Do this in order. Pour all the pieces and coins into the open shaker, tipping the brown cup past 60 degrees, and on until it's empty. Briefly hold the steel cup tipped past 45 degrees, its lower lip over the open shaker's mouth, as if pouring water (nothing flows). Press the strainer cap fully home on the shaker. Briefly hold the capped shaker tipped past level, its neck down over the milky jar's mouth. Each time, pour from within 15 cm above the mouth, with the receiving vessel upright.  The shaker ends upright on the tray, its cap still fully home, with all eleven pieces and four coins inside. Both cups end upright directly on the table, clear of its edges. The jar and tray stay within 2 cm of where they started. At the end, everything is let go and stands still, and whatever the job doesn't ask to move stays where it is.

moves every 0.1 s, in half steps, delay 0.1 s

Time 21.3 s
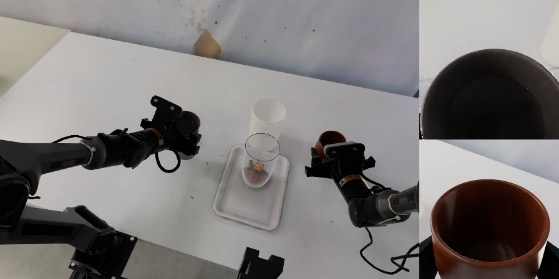C552 R585663367503540591600492501075 L491642374544559568582504443079

R502566508499512517490 L592362478512552538490
R495538510504504505490 L599386474513556548490
R491526511 L601402473516558554490
R490514509 L595426475519554557490
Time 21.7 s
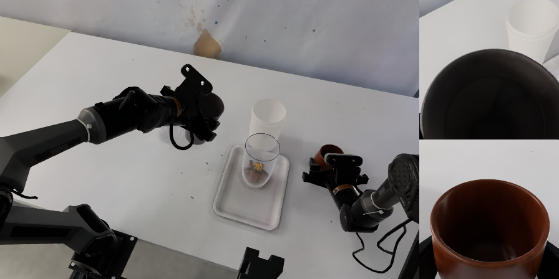C552 R587673367506542590600499493075 L507627370545570555558524422079

R491512505 L588438479523552560490
R489510499 L579456484528546563490
R489508499 L570466489532540563490
R491510497496498501525 L555478494536534562490
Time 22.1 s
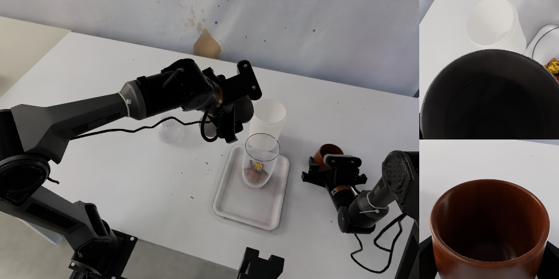C552 R587673368507539592600499493075 L520624366531580551521546414079

R491512497494498502525 L543484497538528562490
R489510497496498501516 L530482501531522547490
R489510497 L520476504525516532490
R490504480494496502500 L506472505517510516490
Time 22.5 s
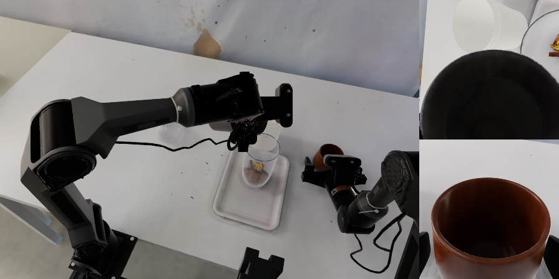C552 R587674368507540591600499493099 L526627364513580558492560420079

R489496464492496502500 L499472504512506507490
R490480432492494500500 L497472503510504499490
R488466412492492500500 L497472505508502498490
R487468424494492502500 L499472504508502498490
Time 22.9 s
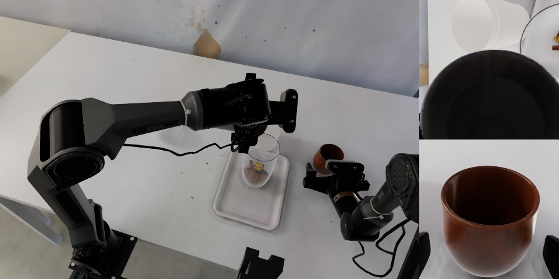C552 R586672358506543590600499494099 L526627364511579560489561421079

R490474447496494501500 L499472504508502498490
R492486473 L499472504508504498490
R494496487 L499472504508504498490
R494502495 L499474502508502498490
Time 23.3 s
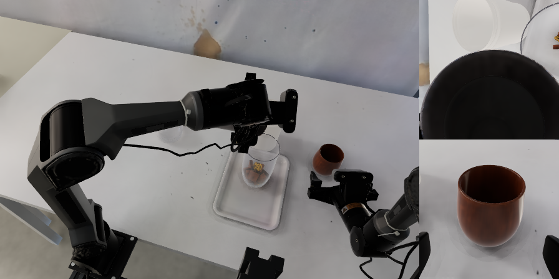C552 R586668352505543590600499495099 L526626365511579561488562422079

R494502495 L501478502505502496490
R494502495 L500482500
R494502495 L500490500
R495502497
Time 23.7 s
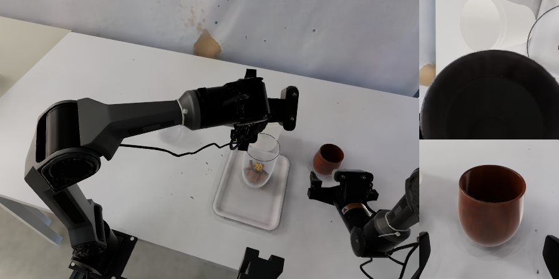C552 R585668352504544590600499496099 L526623365513577562489564424079

R498502499
hold
hold
hold
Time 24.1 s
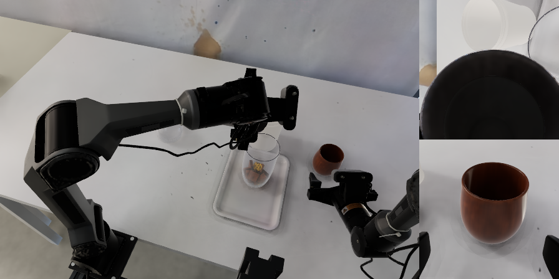C552 R585668352503545589600499497099 L526623365513577562489564424079

L495508510496496493490
L487514521491490486490
L480524550483478465490
L474536573477466446490
L472546592473458431490
L474550598474452422490
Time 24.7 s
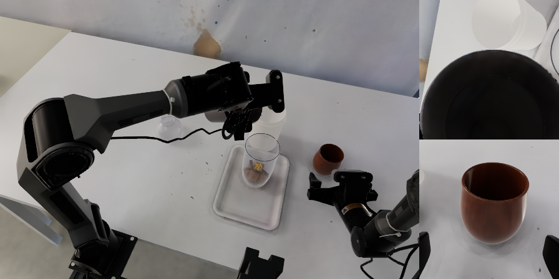C552 R585668352503545589600499497099 L522626374520579559510558419079

L479556601477450417490
L481560602478446415490
L485568603484444415490
L486578605488440414490
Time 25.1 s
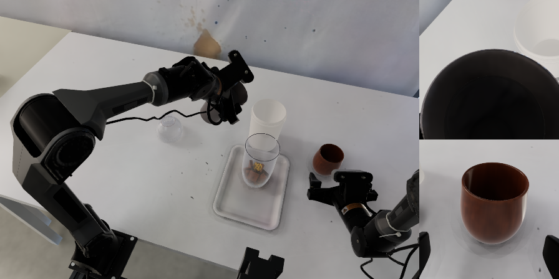C552 R585668352503545589600499497099 L516636393536573558557532424079

L493596588492448425490
L499604571497454434490
L501592546499470454490
L502574529501480470490
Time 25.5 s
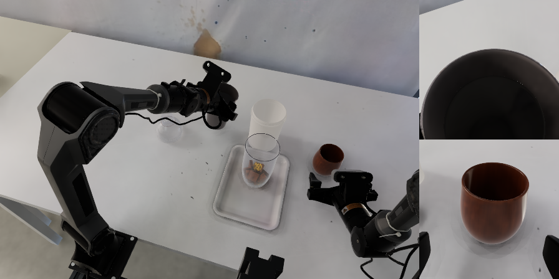C552 R585668352503545589600499497099 L515654403543564564579507439079

L500546519503488482490
L498528515505492488490
L498516513505492488490
L495518512501492491490
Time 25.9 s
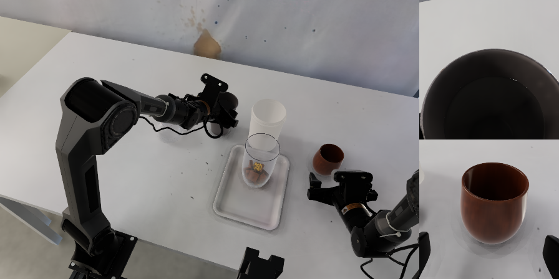C552 R585668352503545589600499497099 L516659405546560566580504440079

L495510510501492491490
L495506510500492492490
R492496488 L492508509500492494522
R485492473501498502500 L492510507498492494522
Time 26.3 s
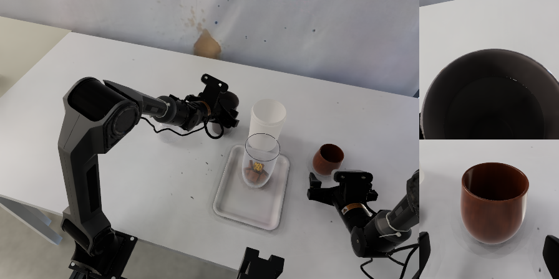C552 R585668352503545589600499497099 L517659406546559567580504440085

R468480456501492504500 L492510507498492494514
R453466448506488505500 L489516504494492495500
R432454450510480505500 L478514490493492498500
R421450453514474504500 L470508476491492499500
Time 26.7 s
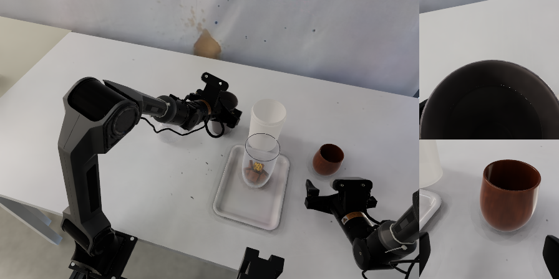C552 R579665345497545589600501502099 L517658406547557568580504440099

R412446466518468503500 L461496462491494499500
R407446476520466502500 L456492453491494499500
R400438495525464505500 L445490444492494502500
R394432509526464504500 L439490437494496506500
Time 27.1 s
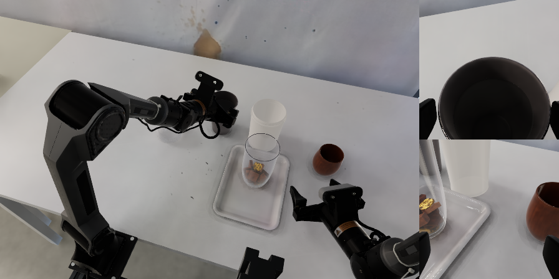C552 R565657339480538590598502521099 L513652401547555568581503441099

R397438519525466505500 L411492435497492509500
R398446523522468504500 L385496439497488511500
R422464518517476501500 L354512453497476509479
R441476512513482500500 L336526464496466507479
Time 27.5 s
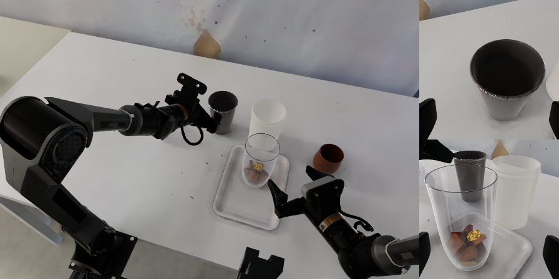C552 R547647342461524589592502539099 L497646392542555572583508445090

R468492504506490498500 L347558478488460502481
R483498499504494499500 L365578489484456496491
R491500497 L406568500484462490500
R493500498 L439550504488470489500
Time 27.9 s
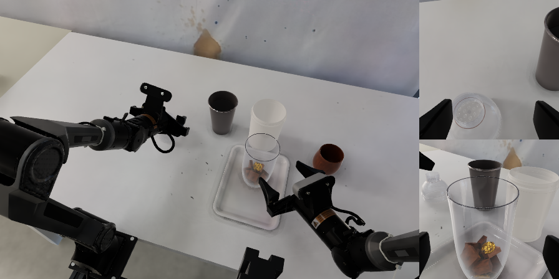C552 R545646342459523588591502542099 L475652391527557578593507463071

R493500498 L465536502491480490500
R493500498 L478532496491488492500
R493500498 L484532490491492497500
R494500500 L488532489489494497500
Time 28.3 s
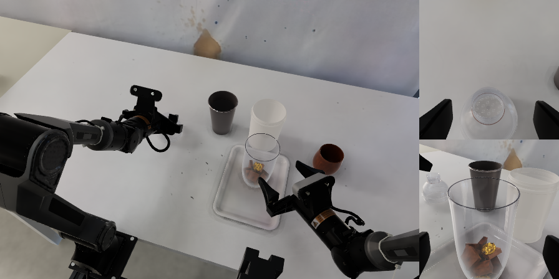C552 R544646342458523588590501543099 L472652393524556579595503469071

L490532486489496499500
L490532486489494499500
L490526488492496500500
L494516494
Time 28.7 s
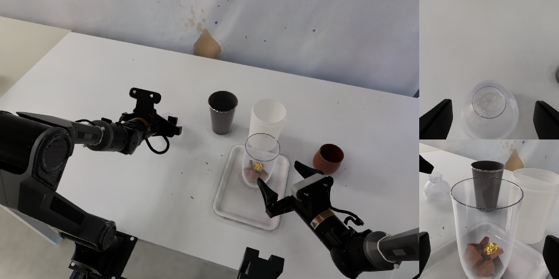C552 R544646342458522588590500543099 L471655392523558578595502470071

L498506499
hold
hold
hold
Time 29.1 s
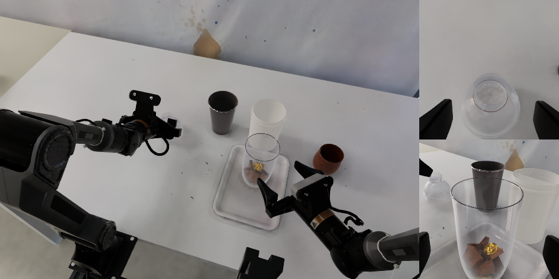C552 R544646342458522588590500543099 L471656391523560577596502471071

L503508518
L506514534
L514528552
L520532565502500499500
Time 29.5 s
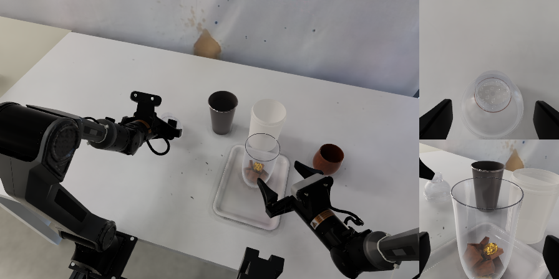C552 R544646342458522588590500543099 L471660393522561576596502471071

L519526555
L514514540
L508504520
L505498509502502499500
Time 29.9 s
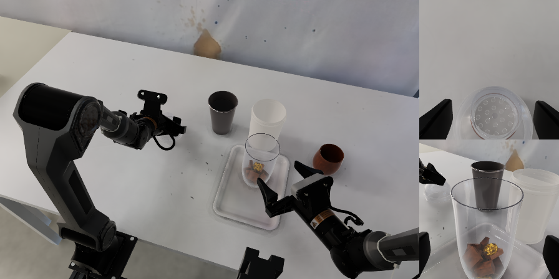C552 R543646342458522588590500543099 L473666400521562576596501472071

L504494505502502499460
L504492505502502499460
L504492505502502499472
L505494503502502499488
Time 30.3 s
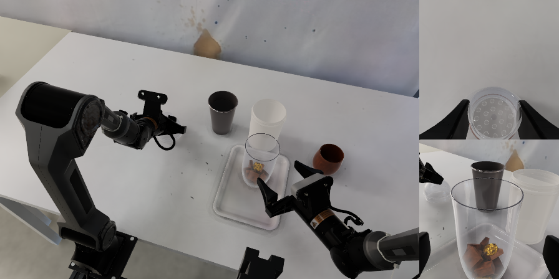C552 R543646342458522588590500543099 L473666400521562576596501472040

L507472508504500499488
L508452512506500498488
L512418507506504500490
L518392497506504498490
